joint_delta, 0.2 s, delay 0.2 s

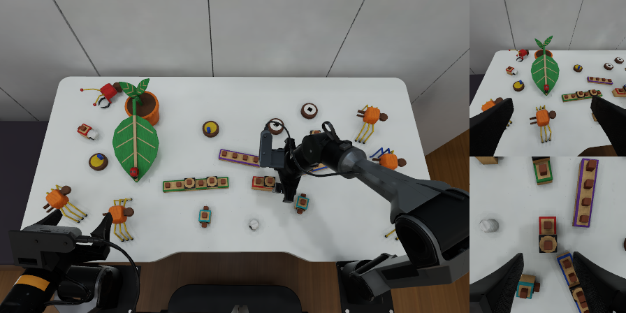R joints 25 96 -50 16 41 -68, 250 -126 90, 3 25 -97, 99 -12 0, 66. L joints -4 1 -28 -3 61 0, 115 289 268, 85 -12 -51, -9 -99 7, 99. Camera -1 -1 854, 38 -1 -93, -2 -100 1

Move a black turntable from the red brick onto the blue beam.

R509538508526459476499
